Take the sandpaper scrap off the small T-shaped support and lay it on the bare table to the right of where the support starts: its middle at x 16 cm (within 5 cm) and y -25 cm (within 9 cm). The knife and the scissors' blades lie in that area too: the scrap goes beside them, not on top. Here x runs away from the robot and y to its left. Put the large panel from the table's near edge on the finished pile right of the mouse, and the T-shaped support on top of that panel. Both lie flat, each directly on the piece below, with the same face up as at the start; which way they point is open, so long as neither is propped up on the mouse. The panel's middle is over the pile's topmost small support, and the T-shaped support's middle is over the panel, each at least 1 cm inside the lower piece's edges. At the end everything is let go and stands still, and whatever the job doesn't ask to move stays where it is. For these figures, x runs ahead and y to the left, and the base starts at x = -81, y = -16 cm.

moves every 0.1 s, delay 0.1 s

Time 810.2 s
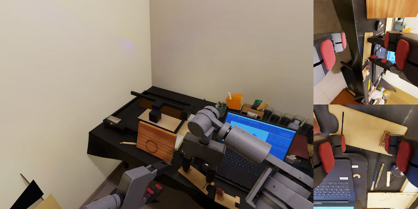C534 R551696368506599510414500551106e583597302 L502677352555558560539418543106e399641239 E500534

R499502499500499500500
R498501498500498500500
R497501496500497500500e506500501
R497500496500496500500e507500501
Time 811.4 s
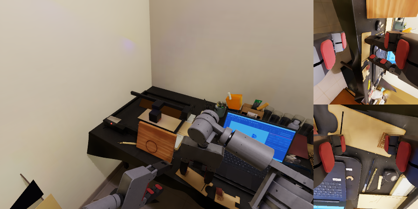C534 R547696366504599512408499539106e585599301 L502677352555558560539418543106e399641239 E500534

R496500495500495500500
R496500494500495500500
R497501495500496500500
R497501495500497500500
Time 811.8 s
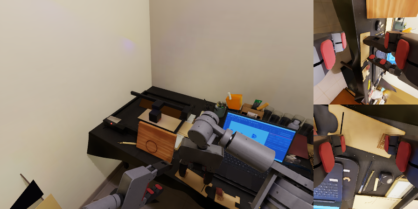C534 R545696364503599513406499533106e586600301 L502677352555558560539418543106e399641239 E500534

R498500496
R498500497499498500500
R498501496499497500500
R498500496
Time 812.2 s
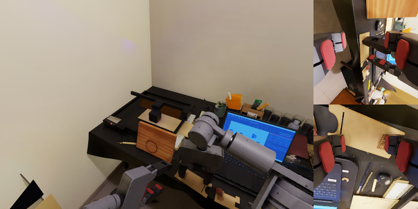C534 R544696363503599513405499530106e586601301 L502677352555558560539418543106e399641239 E500534

R498500496500497500500
R498501496500497500500
R498501496500497500500
R498500497
